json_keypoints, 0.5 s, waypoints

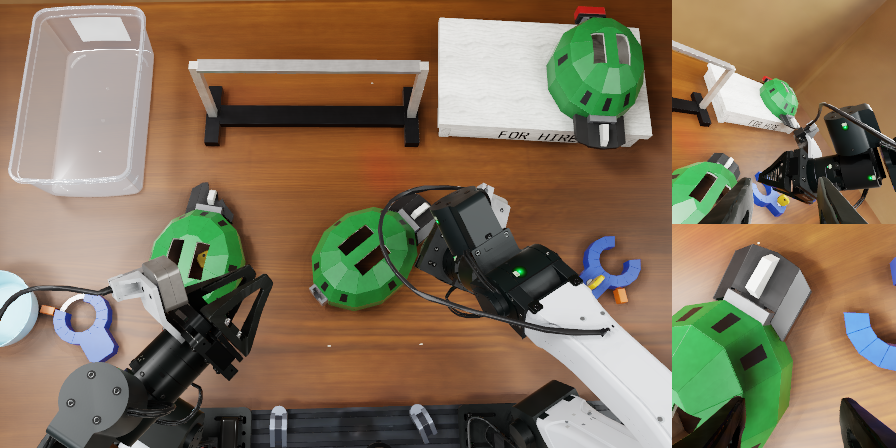R 243 -126 105, 40 12 -91, -36 -89 -28, 47. L 160 116 303, 74 -67 -7, -46 -58 67, 33. Camera 30 32 894, 31 -1 -95, -2 -100 0
{"right": {"points": [195.3, -141.4, 214.5, 254.7, -96.5, 114.6, 230.8, -156.3, 96.0]}, "left": {"points": [71.0, 197.0, 311.5, 147.5, 101.3, 320.3, 171.6, 131.7, 284.9]}}

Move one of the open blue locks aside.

{"right": {"points": [155.5, -221.4, 180.0, 217.4, -153.1, 93.7, 239.5, -228.4, 85.9]}, "left": {"points": [70.1, 196.4, 311.4, 147.3, 101.1, 320.9, 171.5, 132.1, 284.9]}}
